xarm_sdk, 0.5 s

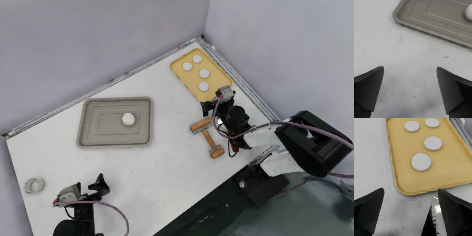R 370 -330 74, 96 -18 -22, -18 -98 3, 89. L 350 286 71, 95 -20 -24, -19 -98 7, 89. Camera 158 -2 759, 30 -20 -93, -55 -84 0
right.set_servo_cartesian([369.6, -329.8, 74.2, 172.2, -77.0, -2.5])
right.set_gripper_position(850)
left.set_servo_cartesian([349.8, 286.4, 71.0, 163.5, -75.3, 4.9])
left.set_gripper_position(850)

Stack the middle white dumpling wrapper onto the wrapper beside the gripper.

right.set_servo_cartesian([417.0, -358.3, 75.4, 176.3, -64.2, -7.4])
right.set_gripper_position(784)
